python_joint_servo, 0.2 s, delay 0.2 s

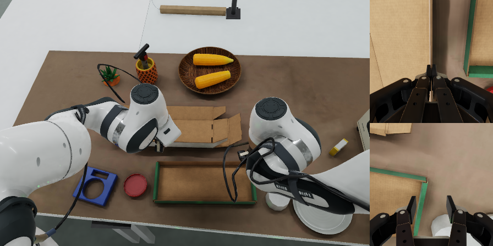R joints 28 -7 5 -143 -9 134 27, 387 -138 81, 5 -6 -100, 27 -96 7, 50. L joints -36 -5 8 -144 5 144 58, 444 193 70, 12 2 -99, -99 -3 -12, 4. Camera -4 16 949, 52 10 -85, 10 -99 -6
right.servo_j([0.483, -0.129, 0.093, -2.491, -0.158, 2.346, 0.465])
right.gripper.move(0.050)
left.servo_j([-0.629, -0.080, 0.144, -2.511, 0.095, 2.522, 1.018])
left.gripper.move(0.004)

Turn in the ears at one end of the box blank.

right.servo_j([0.487, -0.132, 0.053, -2.434, -0.119, 2.274, 0.205])
right.gripper.move(0.060)
left.servo_j([-0.687, 0.050, 0.088, -2.356, 0.012, 2.458, 0.951])
left.gripper.move(0.000)
